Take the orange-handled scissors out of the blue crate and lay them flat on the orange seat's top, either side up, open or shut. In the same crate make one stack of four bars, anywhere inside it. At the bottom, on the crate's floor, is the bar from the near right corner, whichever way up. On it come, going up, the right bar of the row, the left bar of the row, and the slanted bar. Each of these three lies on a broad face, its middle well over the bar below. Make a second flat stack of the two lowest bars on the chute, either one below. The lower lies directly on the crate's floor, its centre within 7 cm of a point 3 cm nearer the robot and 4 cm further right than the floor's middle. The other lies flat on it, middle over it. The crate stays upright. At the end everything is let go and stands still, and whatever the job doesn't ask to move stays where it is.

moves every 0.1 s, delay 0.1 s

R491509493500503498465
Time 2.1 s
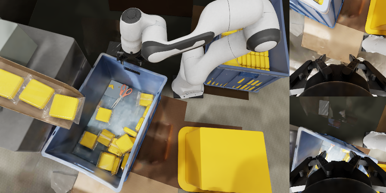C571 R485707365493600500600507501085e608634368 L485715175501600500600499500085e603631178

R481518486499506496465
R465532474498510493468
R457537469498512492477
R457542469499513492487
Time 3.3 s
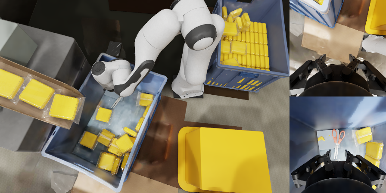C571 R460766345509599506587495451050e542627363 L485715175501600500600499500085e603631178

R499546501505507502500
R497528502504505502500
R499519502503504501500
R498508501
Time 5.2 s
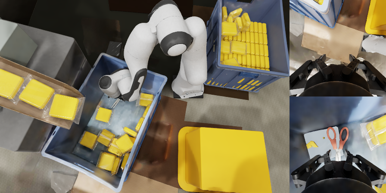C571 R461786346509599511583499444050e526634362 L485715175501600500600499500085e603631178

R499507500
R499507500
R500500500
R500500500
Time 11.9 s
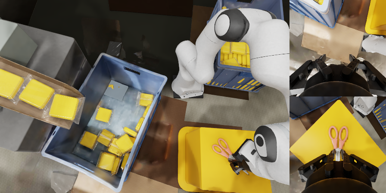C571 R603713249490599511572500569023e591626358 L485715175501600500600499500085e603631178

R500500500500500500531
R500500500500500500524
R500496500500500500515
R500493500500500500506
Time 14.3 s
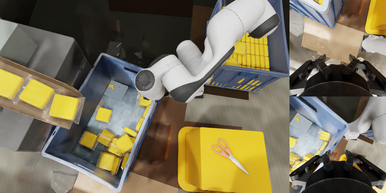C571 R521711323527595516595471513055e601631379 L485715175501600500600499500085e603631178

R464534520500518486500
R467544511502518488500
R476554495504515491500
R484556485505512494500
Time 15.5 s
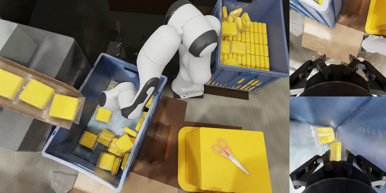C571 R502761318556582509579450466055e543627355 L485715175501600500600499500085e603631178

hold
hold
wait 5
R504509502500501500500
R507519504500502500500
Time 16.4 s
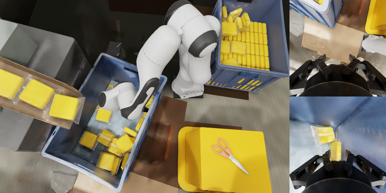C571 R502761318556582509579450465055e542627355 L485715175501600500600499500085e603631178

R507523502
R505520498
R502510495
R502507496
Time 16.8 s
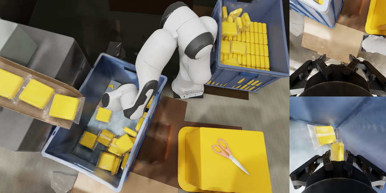C571 R504768319556582509579450464055e540628354 L485715175501600500600499500085e603631178

R501505498
R500504498
R495502500
R490501503
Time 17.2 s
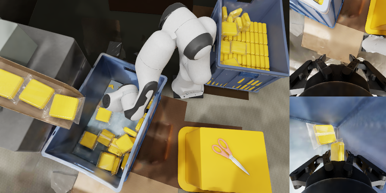C571 R505770319556582509579450464055e539629354 L485715175501600500600499500085e603631178

R486505505
R486509505
R490510502500500500460
R494507500500500500460
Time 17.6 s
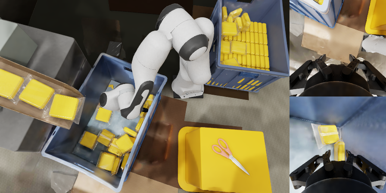C571 R500772321556582508578450464052e536630354 L485715175501600500600499500085e603631178

R497502500500500500460
R498501500500500500460
R499501500500500500467
R500501499500500500475
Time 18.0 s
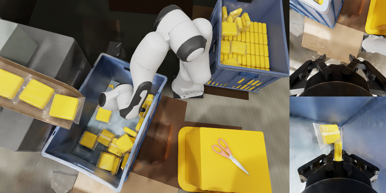C571 R499772321556582508579450464025e534631353 L485715175501600500600499500085e603631178

R500501499500500500475
R497488500500499500475
R493475500
R503467518498493494490
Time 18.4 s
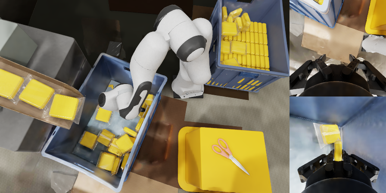C571 R498769321556582509579450465025e535630354 L485715175501600500600499500085e603631178

R515468536496487489490
R518488549495487483490
R511500546494490483490
R506509527496494488490
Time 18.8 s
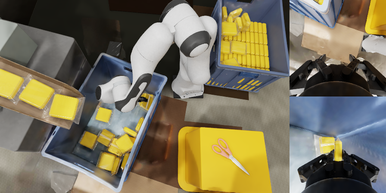C571 R503762335568572514573435480025e538629357 L485715175501600500600499500085e603631178

R504512509498498495490
R504508497
R505505497
R501502500
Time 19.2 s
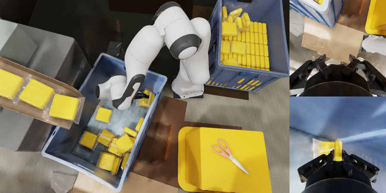C571 R505766340573567515569429485025e531632357 L485715175501600500600499500085e603631178

hold
hold
hold
hold
hold
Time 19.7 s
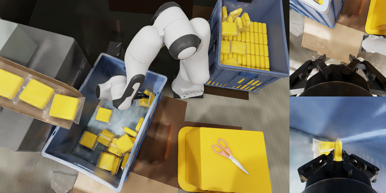C571 R505767339573567515569429484025e531632357 L485715175501600500600499500085e603631178

hold
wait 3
R501502500
R501505501501500501490
R501505500501500501540
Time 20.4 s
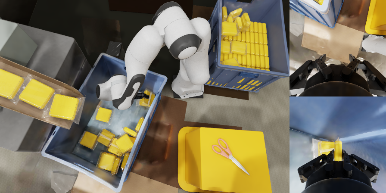C571 R505766340573567514568429484025e531632357 L485715175501600500600499500085e603631178

R500504500501500500540
R499502500500499500540
R498502500500500500540
R495510501500500500540
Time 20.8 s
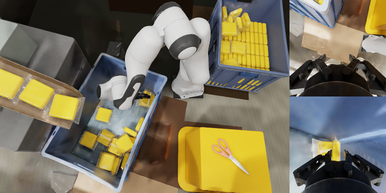C571 R506767340573567515569429484051e530633357 L485715175501600500600499500085e603631178

R492518502501500500533
R488516503501499500524
R486507504500499500515
R482498504500500501506
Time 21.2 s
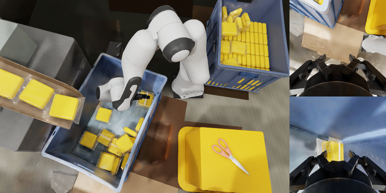C571 R503772340573567515568429484081e526635356 L485715175501600500600499500085e603631178

R479498505
R482487493502502503470
R483475479503503506470
R490484456504506510473
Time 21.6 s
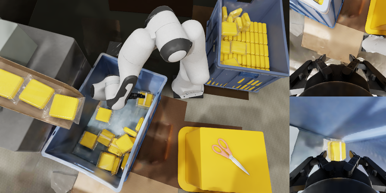C571 R494767338570570514572433480072e525635355 L485715175501600500600499500085e603631178

R495504442504508512482
R497512437503509510492
R496498439503509508500
R493481448502508506500
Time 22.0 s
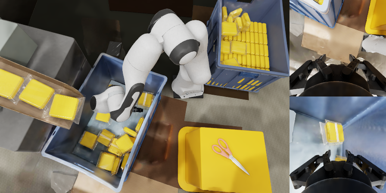C571 R492767313560579510577445468055e530634351 L485715175501600500600499500085e603631178

R495481457501506505500
R499492474501504502500
R498496483500503502500
R498499491
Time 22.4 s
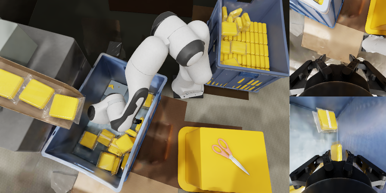C571 R491761301557582507578450462055e532633349 L485715175501600500600499500085e603631178

R499500496
hold
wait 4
R503511498500497500500
R506521497500494499500
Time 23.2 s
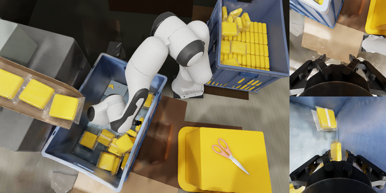C571 R491762299556582507578450463055e531634348 L485715175501600500600499500085e603631178

R507524497501495499500
R505519498
R501508500
R501505500
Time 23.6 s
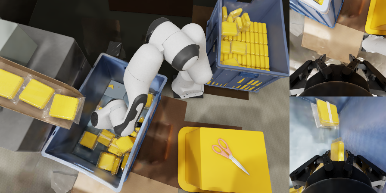C571 R493769298557582510579449466055e528636346 L485715175501600500600499500085e603631178

R501504499
R501503499
R495500502
R490499505
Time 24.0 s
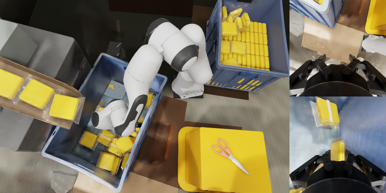C571 R494771298557582510579449466055e527637346 L485715175501600500600499500085e603631178

R486503506
R487509505
R491510503500500500460
R494506501500500501460
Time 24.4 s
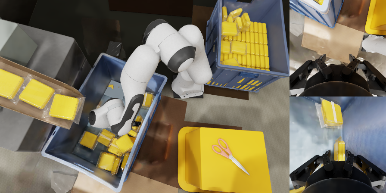C571 R489773300557582510579449465054e525638346 L485715175501600500600499500085e603631178

R497500501500499501460
R499499500500499500460
R501499500500500500467
R501499500500500500475
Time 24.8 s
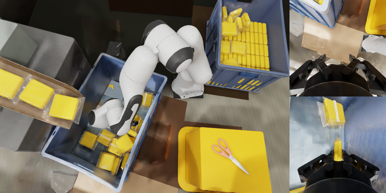C571 R488773300556582510579450466026e524639345 L485715175501600500600499500085e603631178

R501499500500500500474
R497487500500500500474
R494475500
R503466517499498495490
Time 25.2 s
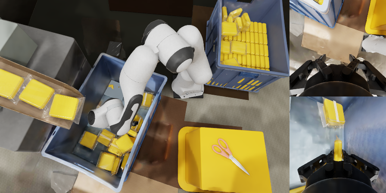C571 R487771300556582510580450466026e525638346 L485715175501600500600499500085e603631178

R516467533498496491490
R525476547497495489490
R525480546497495491490
R524483547498494493490
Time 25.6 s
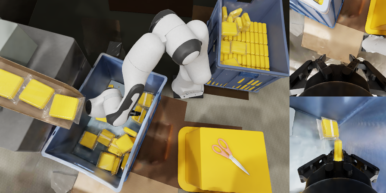C571 R495758316566574511574438473026e532632353 L485715175501600500600499500085e603631178

R520487550498494495490
R517494551497494496490
R517497551497493497490
R512505530499495499490
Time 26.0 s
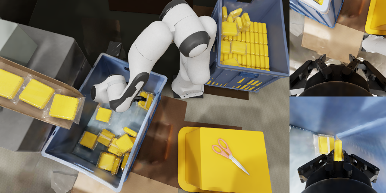C571 R502755334569571514572433481026e538629357 L485715175501600500600499500085e603631178

R508510510
R503511497
R502508498
R500503500
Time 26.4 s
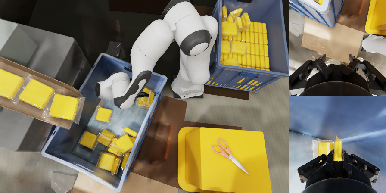C571 R505759339569570516572433483026e540628358 L485715175501600500600499500085e603631178

hold
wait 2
R500501500
R499504500
R499504500500500499540
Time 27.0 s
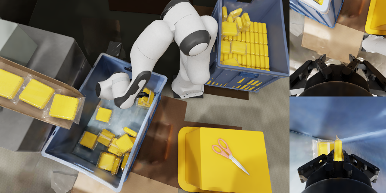C571 R505759339569571516572433483026e539628358 L485715175501600500600499500085e603631178

R500503500500500499540
R499500500500500500540
R500499500500500500540
R496510501500500500540
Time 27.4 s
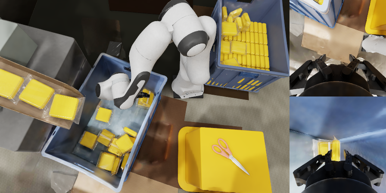C571 R504760339569570516572433483051e536629358 L485715175501600500600499500085e603631178

R492521502500500500533
R487518504500500500524
R485507505500500500515
R481496505500500501506
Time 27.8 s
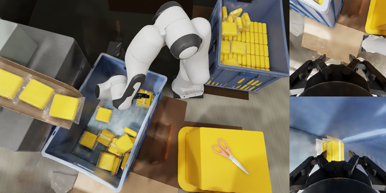C571 R500766340570570515572433483085e531632357 L485715175501600500600499500085e603631178

R481497505
R483483499497497501470
R485465493493494503470
R491470482488490507473
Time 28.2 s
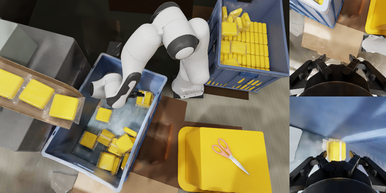C571 R494762340568572515573433487077e531632358 L485715175501600500600499500085e603631178

R497491474484487510482
R500514471483486510492
R499514471482487510500
R495504472482487511500
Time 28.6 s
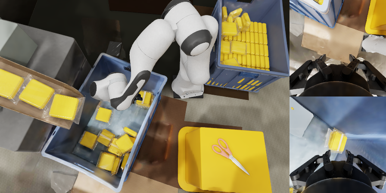C571 R492758329556582509581443516055e541628358 L485715175501600500600499500085e603631178

R497503472482487511500
R499506472483487510500
R498507471482487510500
R496504473483486511500
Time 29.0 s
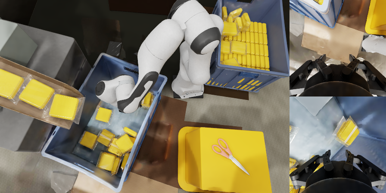C571 R489760316541591494581466548055e547626358 L485715175501600500600499500085e603631178

R497503473483486511500
R498502474483486511500
R497502475483486511500
R497501476484486511500
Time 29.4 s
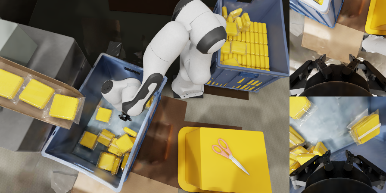C571 R488761306531593480573490567055e550625358 L485715175501600500600499500085e603631178

R497499475484485511500
R497499475483485512500
R497499476483486512500
R498500480486488510500
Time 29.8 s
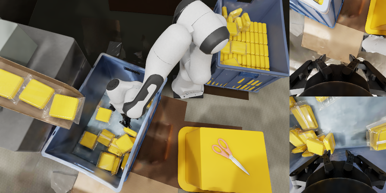C571 R486760296522591464556518581055e551625357 L485715175501600500600499500085e603631178

R498500482489490508500
R497501488492493505500
R498502492495496503500
R499501497498498502500
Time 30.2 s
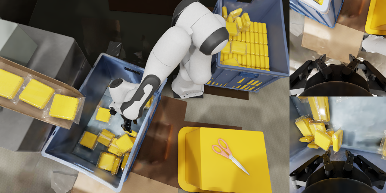C571 R486760289519586453542536583055e550625356 L485715175501600500600499500085e603631178

hold
hold
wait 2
R499510497
R497520495
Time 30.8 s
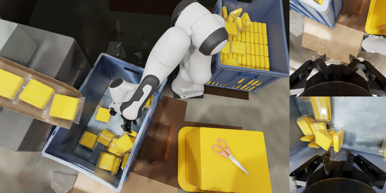C571 R486760289519586453541537583055e549626355 L485715175501600500600499500085e603631178

R496525494
R495520494
R497509496
R499505497
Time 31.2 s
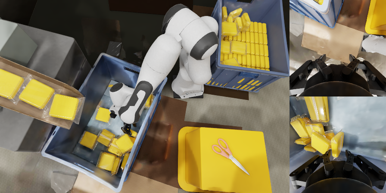C571 R485769287519586453541537583055e542628352 L485715175501600500600499500085e603631178

R499504499
R498503499
R501501504
R504500509
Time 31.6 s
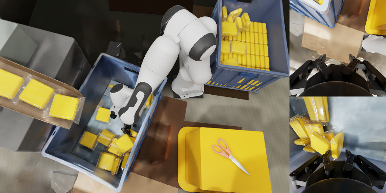C571 R485769287518586453541537583055e541629352 L485715175501600500600499500085e603631178

R499505512
R493509511
R491510507499500499460
R493507504500499500460
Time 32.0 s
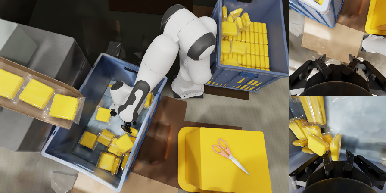C571 R484771291518586453541537583054e540629352 L485715175501600500600499500085e603631178

R498502501500499500460
R499500499500500500460
R500500500500500500466
R500501500500500500475
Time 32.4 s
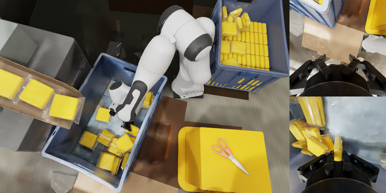C571 R483772291518586453541537583025e538629352 L485715175501600500600499500085e603631178

R500501500500500500475
R499488504500500500475
R498475508501500499490
R504465518509498494490
